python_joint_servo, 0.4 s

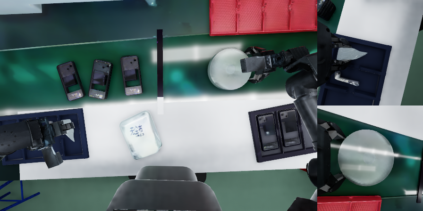R joints -8 -46 29 -79 26 -5 69, 362 -332 10, -5 28 -96, 98 18 0, 98. L joints -86 98 -145 -113 -64 -26 -32, 106 429 35, -8 -3 -100, -31 95 -1, 40. Camera 276 -8 861, -9 5 -99, 0 -100 -5
right.servo_j([-0.147, -0.806, 0.503, -1.383, 0.450, -0.084, 1.197])
right.gripper.move(0.098)
left.servo_j([-1.506, 1.710, -2.531, -1.980, -1.123, -0.458, -0.553])
left.gripper.move(0.040)

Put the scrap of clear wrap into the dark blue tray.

right.gripper.move(0.096)
left.servo_j([-1.495, 1.650, -2.573, -1.944, -1.107, -0.405, -0.521])
left.gripper.move(0.030)
